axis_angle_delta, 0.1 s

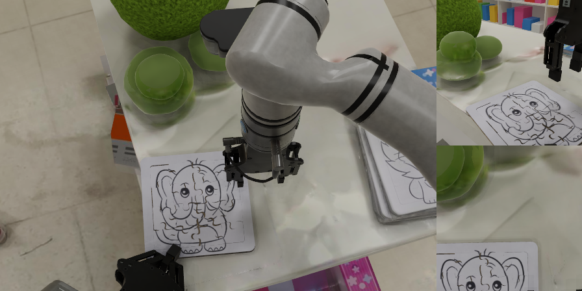R 394 -59 47, 0 0 -100, -20 -98 0, 45. L 341 68 14, 61 -65 -46, -73 -69 1, 0. Camera 125 79 839, 37 -12 -92, -30 -95 0

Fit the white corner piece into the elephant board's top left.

right position: -0.2 -2.0 1.4; rotation: -0.03 -0.01 -1.00 0.3; gripper: 4.5
left position: -0.5 1.3 1.5; rotation: 0.04 -1.00 -0.05 0.9; gripper: 4.0
